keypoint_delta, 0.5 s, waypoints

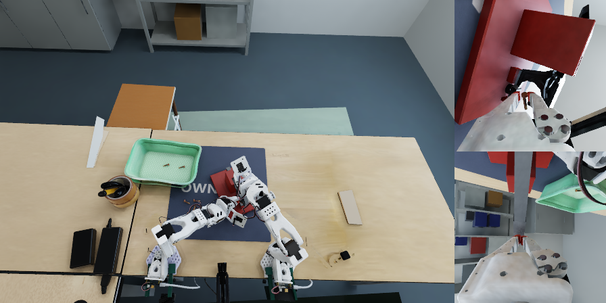R 37 688 332, -45 46 77, -86 2 -51, 0. L 56 811 292, 71 49 51, 25 -85 47, 10. Camera 871, 2 85 52, 100 -2 0

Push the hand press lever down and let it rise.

R497536511499496502499496502 L500500500498508495502491504
